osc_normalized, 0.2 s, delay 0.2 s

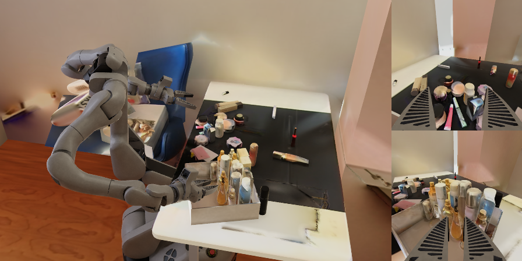R 362 -361 149, 73 54 -41, 60 -80 0, 34. L 367 250 200, 94 -2 -35, -1 -100 1, 119. Camera 123 -1543 1248, 12 82 -56, 99 -14 0

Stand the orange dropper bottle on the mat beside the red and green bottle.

[0.098, 0.072, -0.067, 0.000, 0.000, 0.000, 0.44, 0.000, 0.000, 0.000, 0.000, 0.000, 0.000, -0.98]
